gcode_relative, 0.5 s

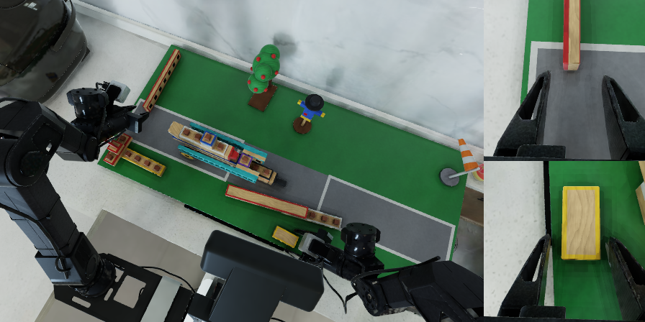R 219 -113 37, 9 74 -67, 99 -12 0, 49. L 406 423 69, 74 -2 -68, -3 -100 0, 41. Camera 179 19 740, 27 10 -96, 35 -94 0

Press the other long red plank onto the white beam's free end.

T1 G91 G1 X0.0 Y0.0 Z0.0 A0.0 B0.0 C0.0 S49.9
T2 G91 G1 X26.8 Y1.2 Z-21.0 A0.1 B-0.1 C0.1 S39.7
